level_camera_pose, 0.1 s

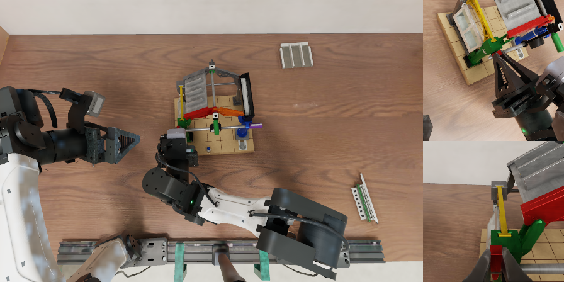R -86 630 247, -5 17 98, 100 0 5, 8. L -197 517 192, 60 70 40, 80 -49 -34, 92. Camera 784, 0 94 33, 100 0 0
R479658312495517598600500505008 L451629298560570540580451466092

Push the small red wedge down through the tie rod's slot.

R478657312494518598600500506000
